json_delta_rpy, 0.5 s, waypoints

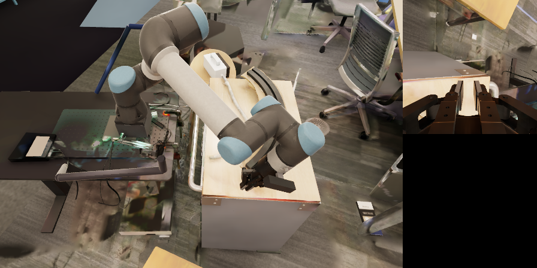R 509 -439 869, -45 -4 -89, -89 -6 45, 15. Camera 378 -837 1631, -3 62 -78, 100 5 0

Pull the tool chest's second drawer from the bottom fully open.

{"arm": {"position": {"x": 27.2, "y": -93.2, "z": -220.6}, "rotation": {"roll": 0.2, "pitch": 4.0, "yaw": -12.8}}}
